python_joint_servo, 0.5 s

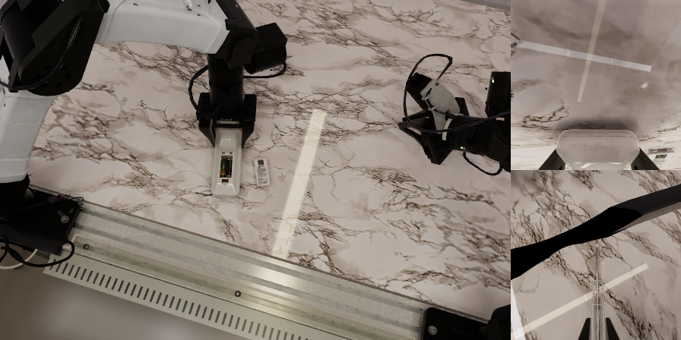R joints 17 95 42 2 -32 -38, 335 -214 65, 37 65 -67, 89 -44 6, 12. L joints -46 129 94 -66 18 -57, 231 95 15, -33 -10 -94, 24 -97 2, 51. Camera -101 -39 701, 39 9 -92, 28 -96 2
right.servo_j([0.291, 1.659, 0.731, 0.027, -0.551, -0.660])
right.gripper.move(0.012)
left.servo_j([-0.800, 2.255, 1.644, -1.143, 0.315, -1.003])
left.gripper.move(0.051)

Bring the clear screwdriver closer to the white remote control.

right.servo_j([0.452, 1.517, 0.816, -0.223, -0.353, -1.023])
right.gripper.move(0.000)
left.servo_j([-0.803, 2.264, 1.636, -1.158, 0.300, -0.992])
left.gripper.move(0.030)
